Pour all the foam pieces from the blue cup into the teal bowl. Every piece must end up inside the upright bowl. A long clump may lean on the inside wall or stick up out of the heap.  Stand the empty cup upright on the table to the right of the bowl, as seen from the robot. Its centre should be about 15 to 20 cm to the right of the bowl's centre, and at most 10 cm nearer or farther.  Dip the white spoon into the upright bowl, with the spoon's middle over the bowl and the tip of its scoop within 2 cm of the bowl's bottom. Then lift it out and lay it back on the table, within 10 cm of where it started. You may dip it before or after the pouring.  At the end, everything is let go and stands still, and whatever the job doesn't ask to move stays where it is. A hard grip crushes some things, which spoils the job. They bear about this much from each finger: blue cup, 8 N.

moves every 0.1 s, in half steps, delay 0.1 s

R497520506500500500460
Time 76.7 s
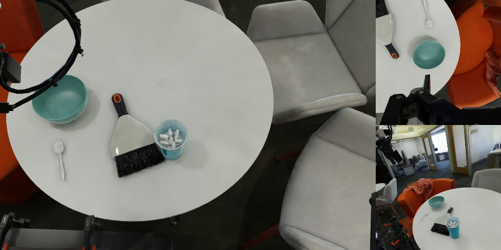C562 R416611325475593526403478486087e421552187

R494540508499500499460
R488580519497498497460
R483612529497496494464
R479646536496492493473
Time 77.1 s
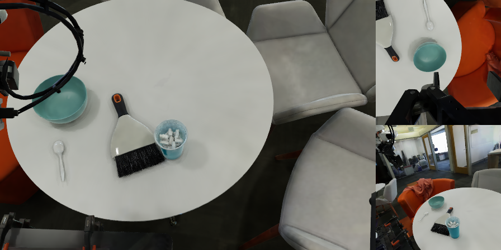C562 R415617326476594525403478487061e421550189

R474668540493490490483
R473680541489488488492
R474684543488486487500
R477684543486484485500
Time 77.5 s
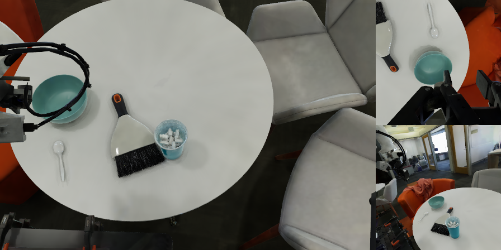C562 R412641330479596521403482485039e422543202

R477686543485484484500
R478690542485484484500
R478692542484482482500
R481694542482482481500
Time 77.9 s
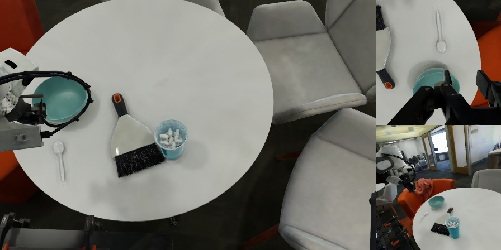C562 R409665333485598515403488480039e421535226

R484696545482482481500
R488688543484484482500
R491680541485486484500
R494646535488488487500
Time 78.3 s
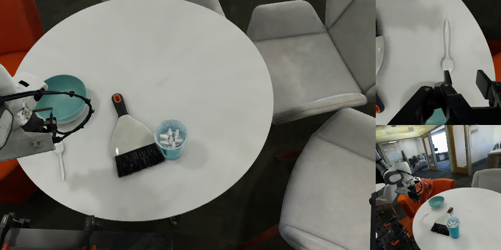C562 R406695336495600504404496473039e412539263

R497616530492490491500
R496570525496494496500
R496534522
R496510520
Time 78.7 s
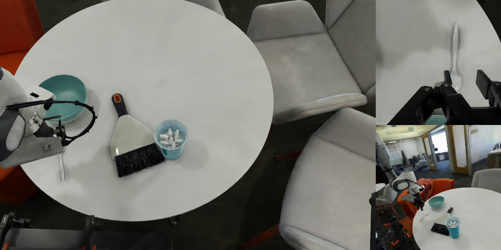C562 R406712337500600498405499469039e406549282

R496496517
R495494513
R497496508
R497496503
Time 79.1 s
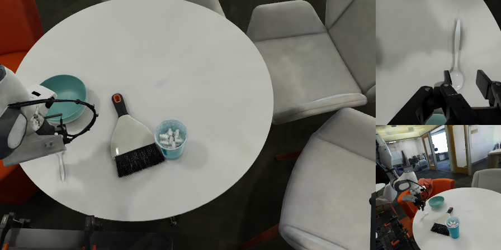C562 R406713339500600498405499469039e406550284

hold
hold
hold
R504512483
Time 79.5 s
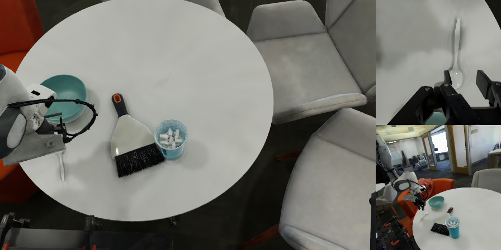C562 R406713340500600499405499468039e406550284

R508524471
R515550451
R521572437
R522578442
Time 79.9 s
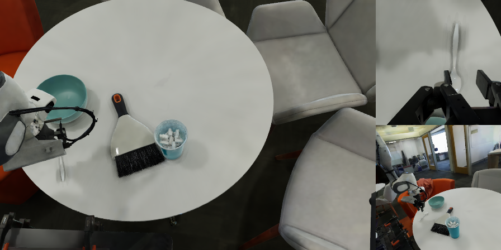C562 R406715336500600499405499468039e406552286

R520574454
R513560472
R508546485
R505534493
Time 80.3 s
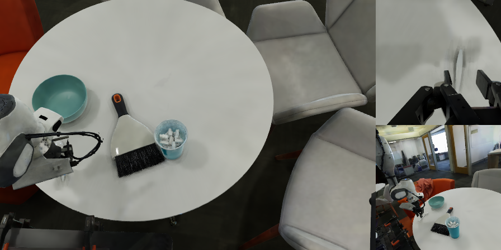C562 R409725329500600499405500468039e408557293

R501526499
R501524501
R500524503
R501524501
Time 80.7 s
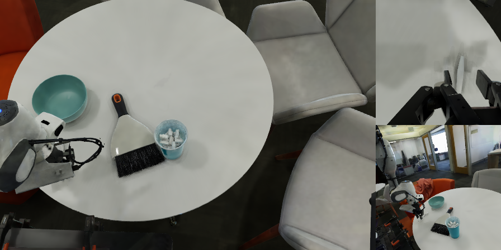C562 R409728328500600499405500468039e408560295

R503526503
R503522503
R503516503
R500512503
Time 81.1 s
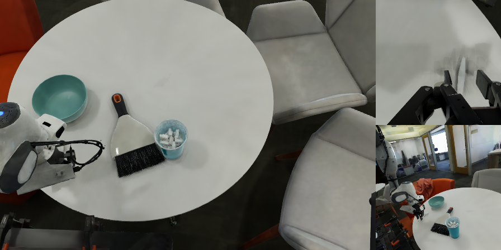C562 R409730328501600499405500468039e409562297

R500510503
R500508503
R501508501
R501508501501500501460
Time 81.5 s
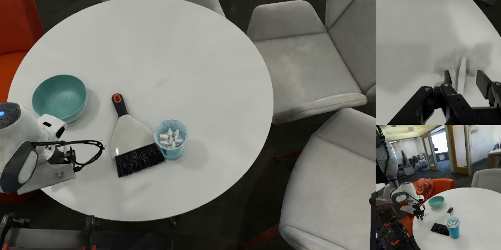C562 R409730329500600499405500468039e409562298

R501506501501500501460
R500504500500498500462
R500502500500498500472
R499500501500498500481
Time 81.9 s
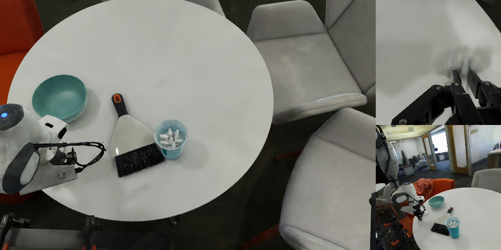C562 R409731329500600499405499469014e410563298

R497498500500498500490
R499498499500498500491
R499498499500500500491
R501498499500500500491
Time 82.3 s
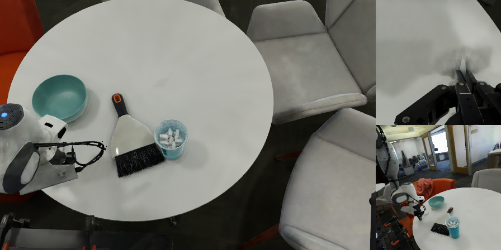C562 R409731329500600499405499468008e410563298

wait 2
R503478500
R501458501
R504418513
R505382520
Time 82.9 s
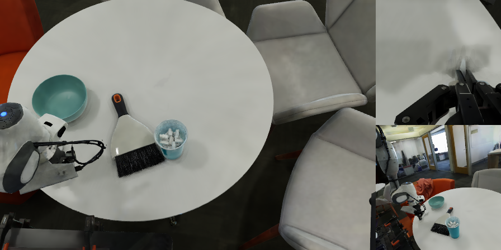C562 R409730330500600500406500467008e410562297

R505348538494498497491
R502326552490494495491
R497326571479480486491
R495336583471466477491
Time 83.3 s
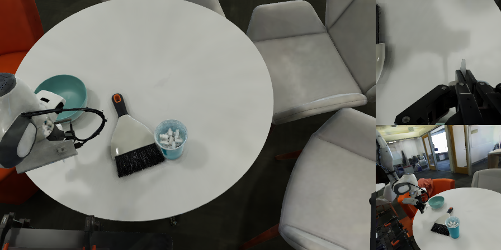C562 R413712338503600498407502463008e407551284

R502366591462456467491
R509398595458450460491
R513432594457448456491
R514456595454444453491
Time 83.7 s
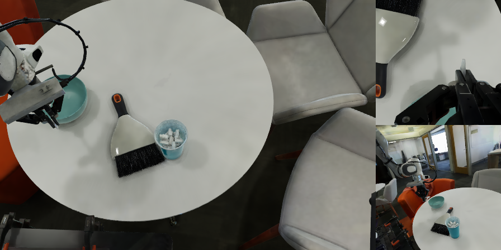C562 R413691351519597485419507441008e404546276

R514482595451440453491
R513496597451438453491
R510522602451440453491
R508540609452440454491
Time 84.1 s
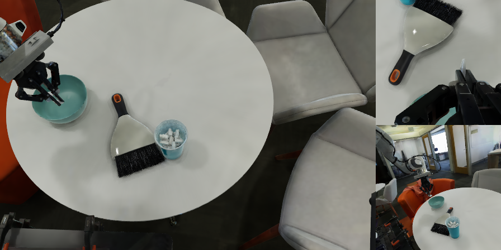C562 R417686364546585475443508419008e396555286

R503568598463458466492
R499590585474474478492
R497588559485488487491
R497574541490494492492
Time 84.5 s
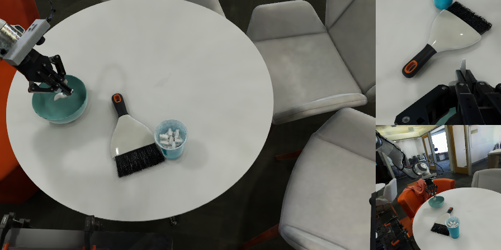C562 R419694375563573475461502408008e387570298

R495550524493498495492
R491532517
R485518511
R484514506
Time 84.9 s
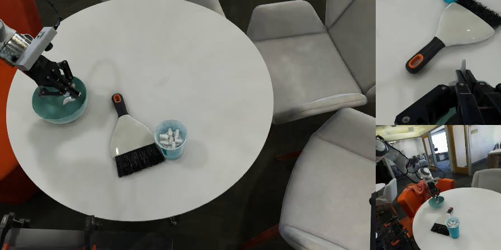C562 R420705380567570475464501407008e385581304

R484512504
R483514502
R484516501
R483518499
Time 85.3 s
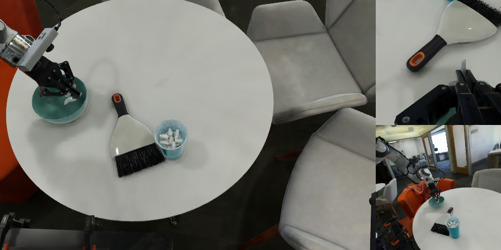C562 R420706381567570475464501407008e385583305

R483514499
R482510501
R483506502
R483504502
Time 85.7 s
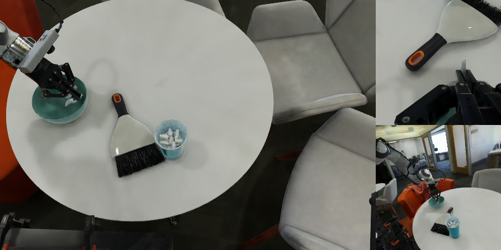C562 R420708381568569475464501407008e384584305

R484502501
R483502499
R485502498
R489502497
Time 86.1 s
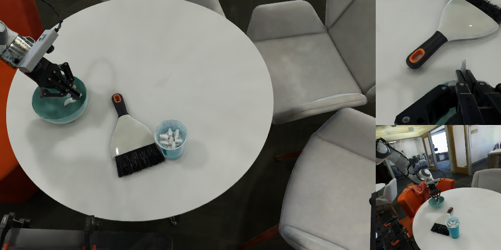C562 R419708381567570475464501407008e384584306

R493500495
R497500494
R499500496
hold
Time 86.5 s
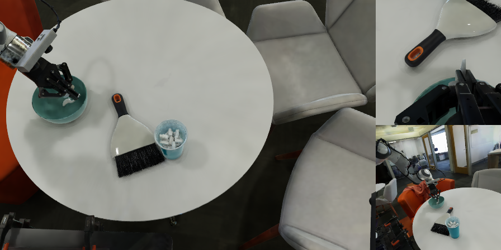C562 R418708381567570474464500407008e384585306

hold
hold
hold
hold
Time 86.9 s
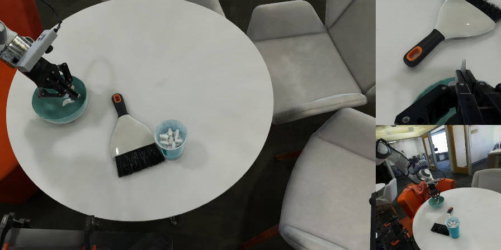C562 R418709381566570473463499407008e384585306

R499480499
R500460497
R498422486501502501492
R496388471
R491380440515520513492
R487384409527536527492
